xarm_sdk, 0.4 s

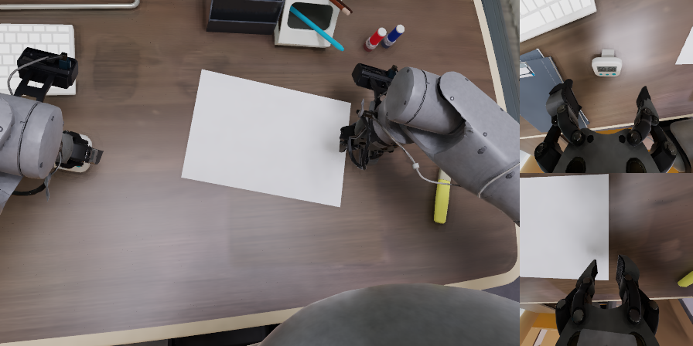R 364 -185 35, 1 5 -100, -24 -97 -5, 34. L 366 309 103, 21 -5 -98, -25 -97 0, 103. Camera 155 186 850, 20 -23 -95, -9 -97 21
right.set_servo_cartesian([364.5, -185.3, 35.0, -176.9, 0.0, -14.0])
right.set_gripper_position(242)
left.set_servo_cartesian([365.5, 309.3, 102.6, -180.0, -12.3, -14.7])
left.set_gripper_position(723)

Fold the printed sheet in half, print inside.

right.set_servo_cartesian([367.2, -184.2, 31.0, -176.9, 0.0, -13.6])
right.set_gripper_position(235)
left.set_servo_cartesian([365.1, 308.8, 102.3, -180.0, -12.3, -14.6])
left.set_gripper_position(720)
